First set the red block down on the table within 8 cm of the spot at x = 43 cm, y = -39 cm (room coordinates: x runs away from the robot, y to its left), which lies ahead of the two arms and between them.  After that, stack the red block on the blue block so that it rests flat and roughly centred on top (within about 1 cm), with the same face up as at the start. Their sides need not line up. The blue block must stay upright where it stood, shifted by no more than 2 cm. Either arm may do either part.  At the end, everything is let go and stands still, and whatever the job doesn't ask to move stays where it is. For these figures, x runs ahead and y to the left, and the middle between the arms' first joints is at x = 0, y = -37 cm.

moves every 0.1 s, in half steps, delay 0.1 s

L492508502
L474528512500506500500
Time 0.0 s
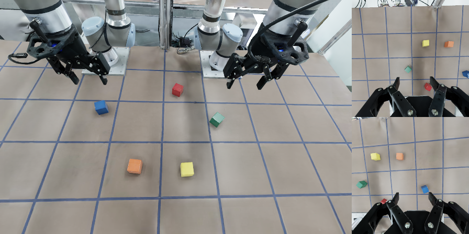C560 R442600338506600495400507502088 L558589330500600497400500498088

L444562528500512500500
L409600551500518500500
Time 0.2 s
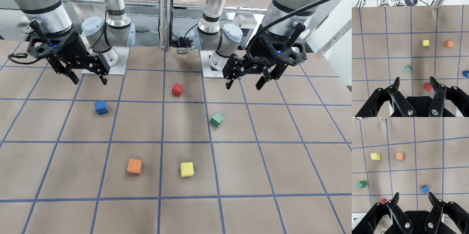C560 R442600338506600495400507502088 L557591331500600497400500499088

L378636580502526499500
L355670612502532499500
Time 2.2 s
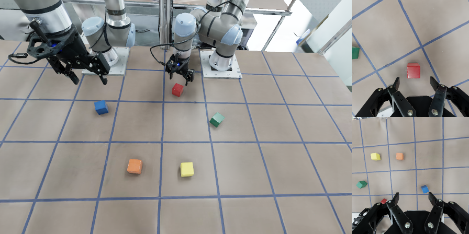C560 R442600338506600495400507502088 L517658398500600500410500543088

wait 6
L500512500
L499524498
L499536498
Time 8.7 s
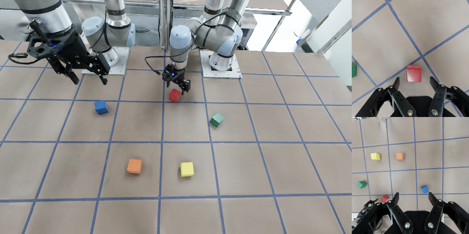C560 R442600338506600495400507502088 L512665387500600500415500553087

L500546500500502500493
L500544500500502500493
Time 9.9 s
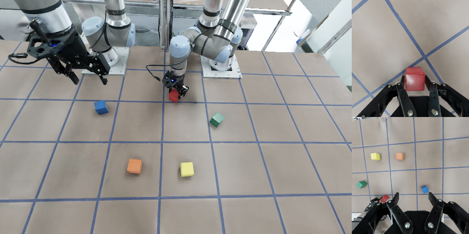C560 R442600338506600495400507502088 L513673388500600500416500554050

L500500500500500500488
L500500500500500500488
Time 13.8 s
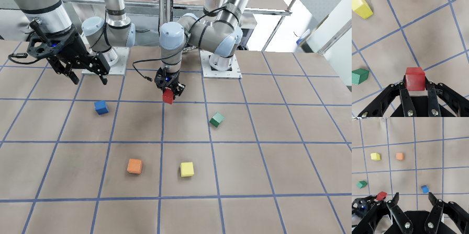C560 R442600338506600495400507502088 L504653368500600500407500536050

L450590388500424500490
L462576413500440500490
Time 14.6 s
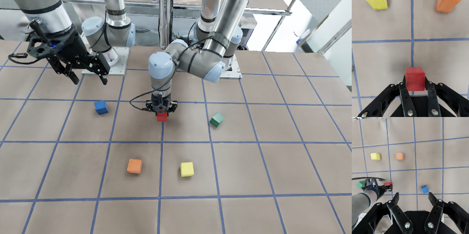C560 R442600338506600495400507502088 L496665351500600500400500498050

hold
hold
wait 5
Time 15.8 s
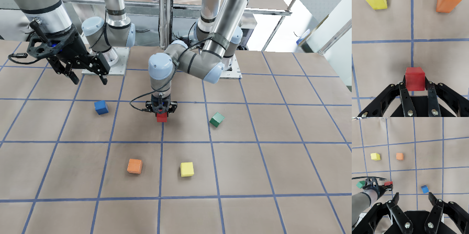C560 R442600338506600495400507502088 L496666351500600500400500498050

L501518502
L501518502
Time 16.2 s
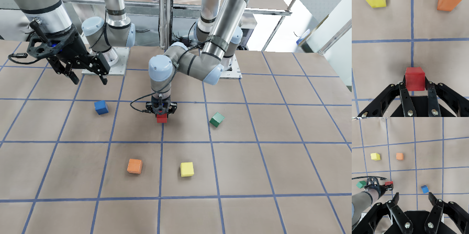C560 R442600338506600495400507502088 L496668351500600500400500498050

L501514502
L501512504
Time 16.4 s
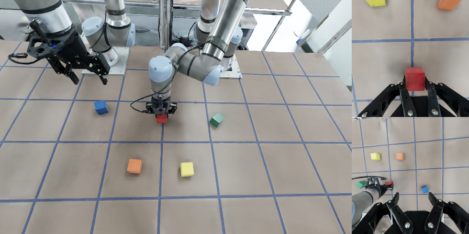C560 R442600338506600495400507502088 L496669351500600500400500498050

L501512504
L501510504
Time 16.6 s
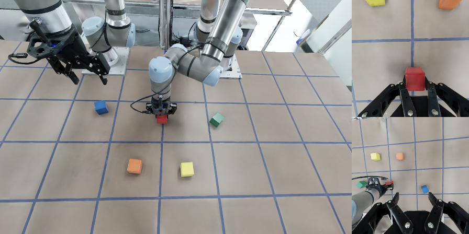C560 R442600338506600495400507502088 L496670351500600500400500498050

L501510502
L501510502
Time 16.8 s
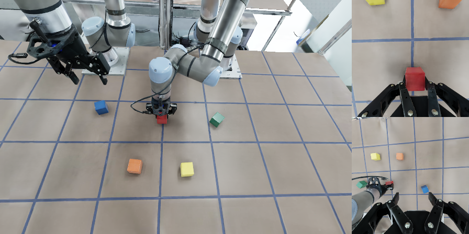C560 R442600338506600495400507502088 L496670351500600500400500498050

L501510502
L501510502
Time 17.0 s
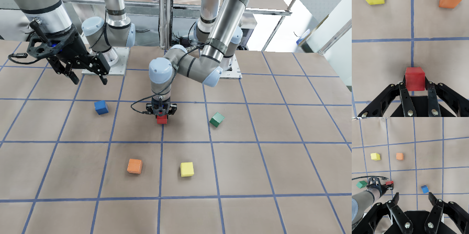C560 R442600338506600495400507502088 L496671351500600500400500498050

L501510504
L501510504
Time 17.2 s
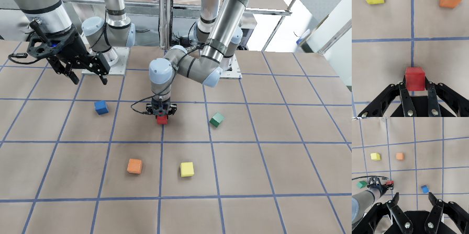C560 R442600338506600495400507502088 L496671351500600500400500498050

L501510504
L501510504
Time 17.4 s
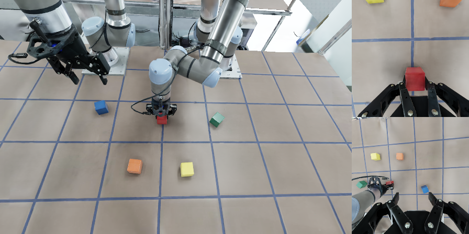C560 R442600338506600495400507502088 L496671351500600500400500498050

L501510502
L501508502
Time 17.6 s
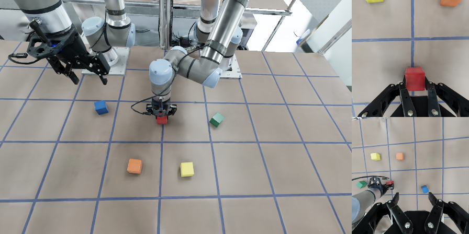C560 R442600338506600495400507502088 L496672351500600500400500498050

L501506502
L501504502
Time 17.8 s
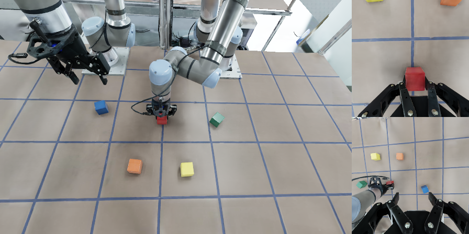C560 R442600338506600495400507502088 L496672351500600500400500498050

hold
hold
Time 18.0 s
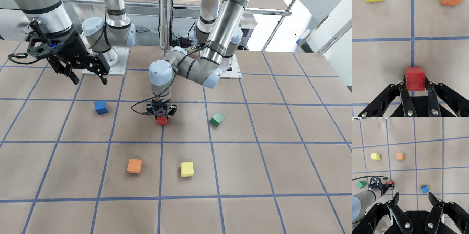C560 R442600338506600495400507502088 L496673351500600500400500498050

L501500502500500500538
L501500502500500500538
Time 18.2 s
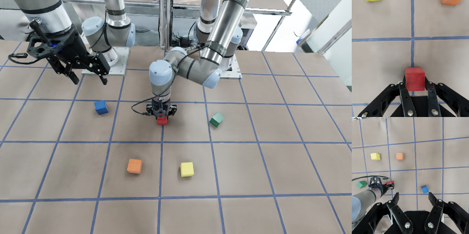C560 R442600338506600495400507502088 L496673351500600500400500498050

L501498502500500500538
L500498500500500500538
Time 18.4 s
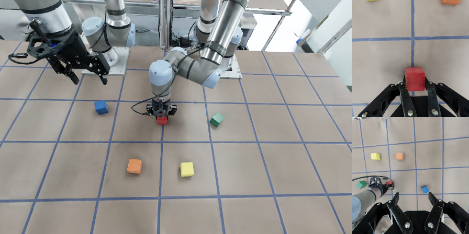C560 R442600338506600495400507502088 L496673351500600500400500498064

L500480500500500500524
L500460500500500500508
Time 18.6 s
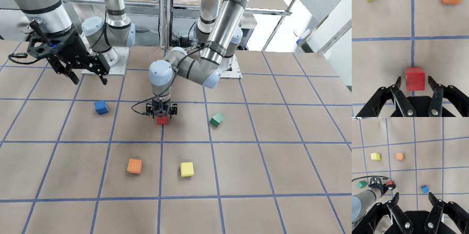C560 R442600338506600495400507502088 L496673351500600500400500498088

L506422500
L511388496
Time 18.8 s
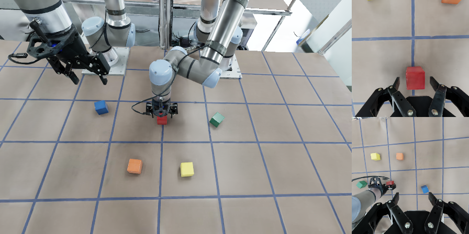C560 R442600338506600495400507502088 L496672351500600500400500498088

L539370498
L565362499
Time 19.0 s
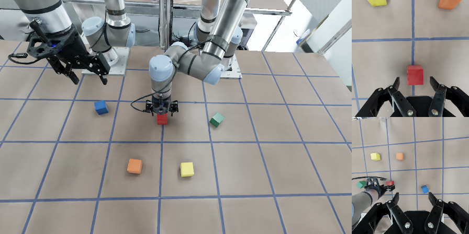C560 R442600338506600495400507502088 L497666351500600500400500498088

L592368501
L616376502
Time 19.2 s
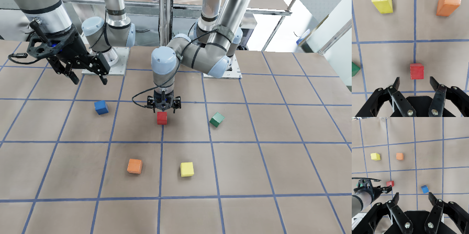C560 R442600338506600495400507502088 L502656351500600500400500498088

L629384504
L638390505
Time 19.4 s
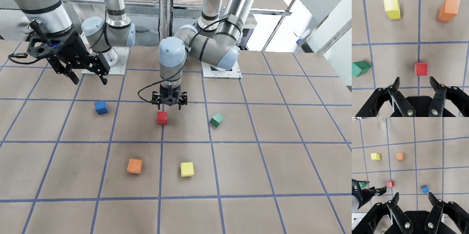C560 R442600338506600495400507502088 L507650351500600500400500498088

L642392506
L644394505
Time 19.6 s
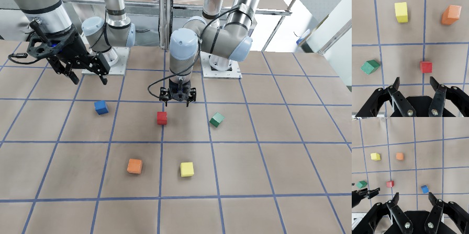C560 R442600338506600495400507502088 L517642351500600500400500498088

L645394507
L645394507
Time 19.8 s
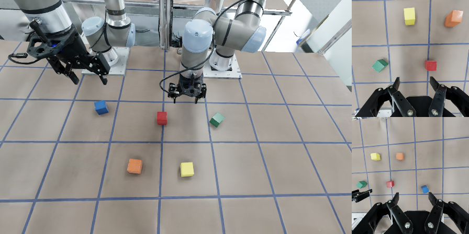C560 R442600338506600495400507502088 L526636351500600500400500498088

L640398507
L638400507
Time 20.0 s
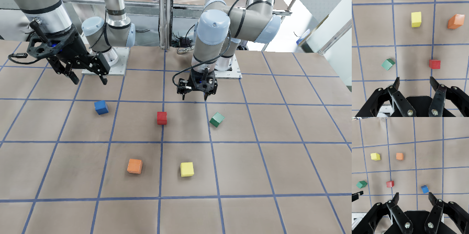C560 R442600338506600495400507502088 L534630352500600500400500498088

L619412505
L599424503
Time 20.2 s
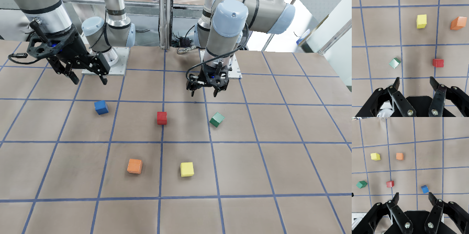C560 R442600338506600495400507502088 L541626352500600500400500498088

L568446502
L542464501
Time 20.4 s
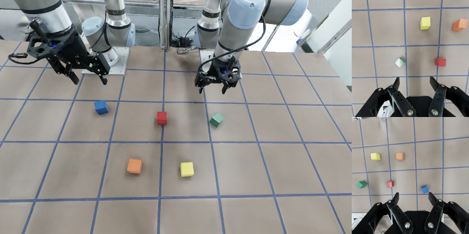C560 R442600338506600495400507502088 L548620352500600500400500498088

L521478502
L511486501
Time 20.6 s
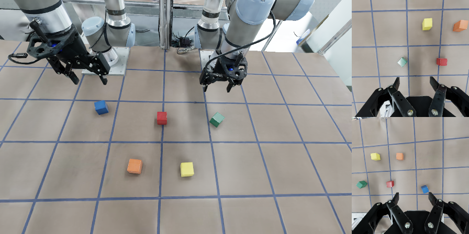C560 R442600338506600495400507502088 L551619352500600500400500498088

L504492499
L499496498
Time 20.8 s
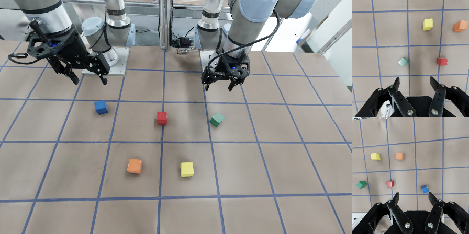C560 R442600338506600495400507502088 L551618352500600500400500498088

hold
L496500499
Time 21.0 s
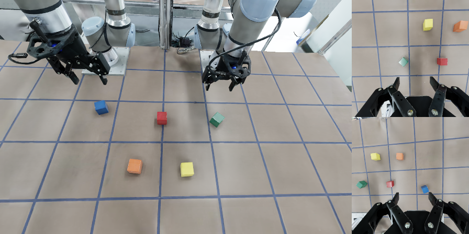C560 R442600338506600495400507502088 L552618352500600500400500498088

L496500499
L496500499
L496500499
L496500499
L496500499
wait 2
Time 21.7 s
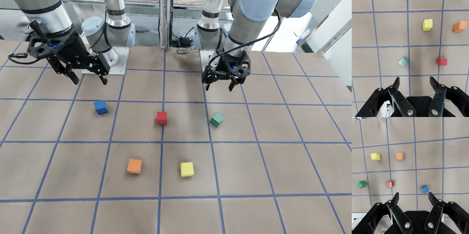C560 R442600338506600495400507502088 L551618352500600500400500498088

hold
hold
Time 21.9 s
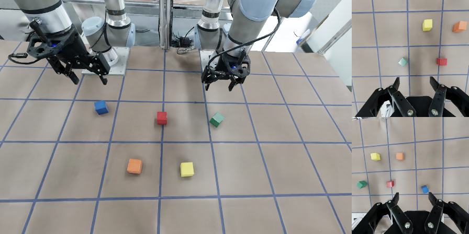C560 R442600338506600495400507502088 L551618352500600500400500498088

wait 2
R513514496
R552554486503498501500
R611614480505496503500
R676680485508494504500
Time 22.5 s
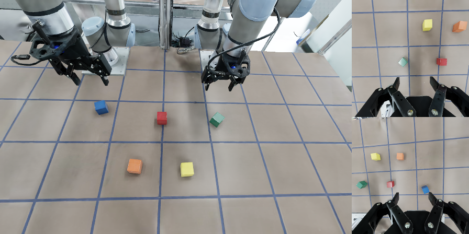C560 R445603337506600495400506501088 L551618352500600500400500498088

R656660491506496505500
R695700513506494506500
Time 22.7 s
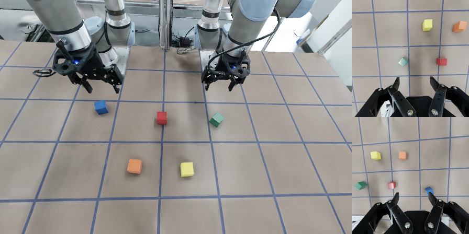C560 R453611336506600496400506501088 L551618352500600500400500498088

R648652517504496505500
R679686543504494507500
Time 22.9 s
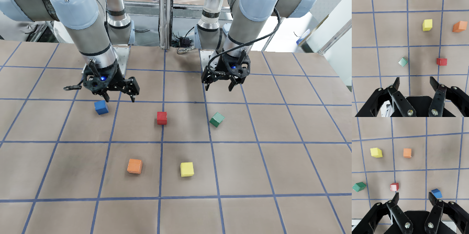C560 R463622336505600498400505500088 L551618352500600500400500498088

R691704568504494507500
R656668562504496507500
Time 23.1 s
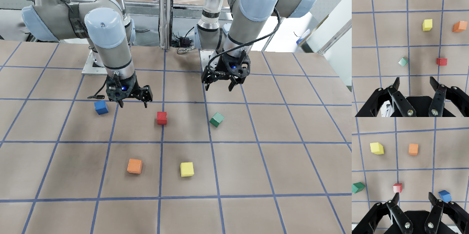C560 R476635338503600499400503498088 L551618352500600500400500498088

R650666577504496507500
R616632569502496506500
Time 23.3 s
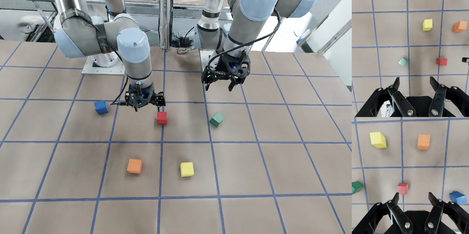C560 R484643342502600499400502497088 L551618352500600500400500498088

R579594553
R549560535
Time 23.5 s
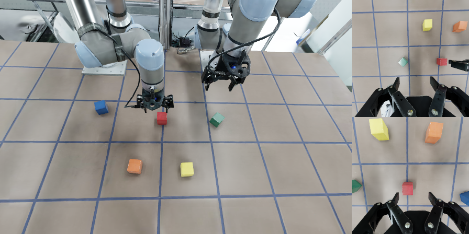C560 R492652346501600500400501497088 L551618352500600500400500498088

R526534521
R512518511
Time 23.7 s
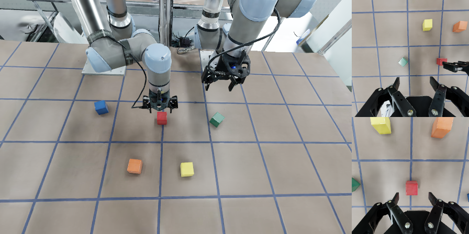C560 R496656349500600500400500496088 L551618352500600500400500498088

R506508506
R503504503
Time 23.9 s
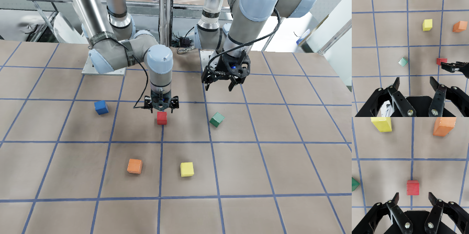C560 R496657349500600500400500496088 L551618352500600500400500498088

hold
hold
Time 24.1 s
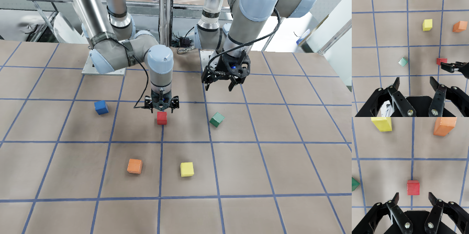C560 R496657349500600500400500496088 L551618352500600500400500498088

hold
R501514502
R501526502
R501536502
R501538502
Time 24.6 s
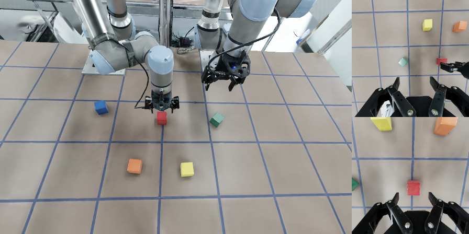C560 R497659349500600500400500496088 L551618352500600500400500498088

R501542504
R501544504500502500500
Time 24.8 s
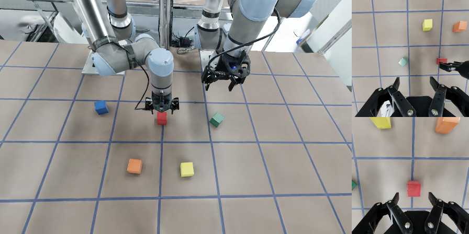C560 R497661349500600500400500496088 L551618352500600500400500498088

R501548504
R501544504
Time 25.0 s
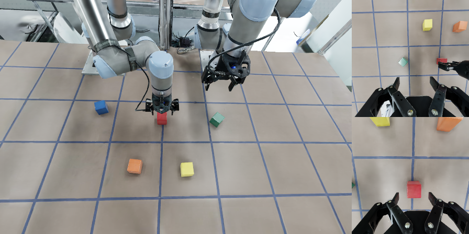C560 R497664350500600500400500496088 L551618352500600500400500498088

R501544504500502500493
R499546503500502500493
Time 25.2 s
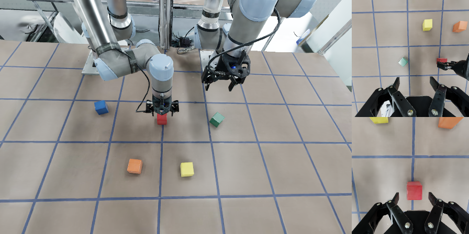C560 R497667350500600500400500497088 L551618352500600500400500498088

R499542503500500500493
R498538501500500500485
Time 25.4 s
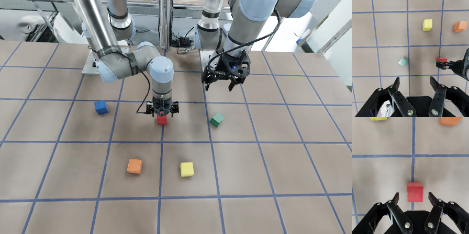C560 R497669350500600500400500497082 L551618352500600500400500498088

R500532500500500500490
R500522500500500500486
